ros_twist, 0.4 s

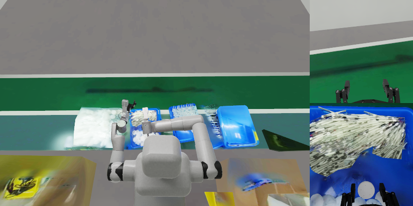R 365 95 36, 35 2 -94, 9 -100 1, 50. L 563 237 116, 96 -13 -26, -14 -99 -3, 70. Camera -87 36 1318, 46 0 -89, -2 -100 -1

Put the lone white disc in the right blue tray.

right_twist: {linear: {x: 0.000, y: 0.000, z: -0.029}, angular: {x: 0.00, y: -0.01, z: 0.02}}
right_gripper: {position: 0.024}
left_twist: {linear: {x: 0.000, y: 0.000, z: 0.000}, angular: {x: 0.00, y: 0.00, z: 0.00}}
left_gripper: {position: 0.070}
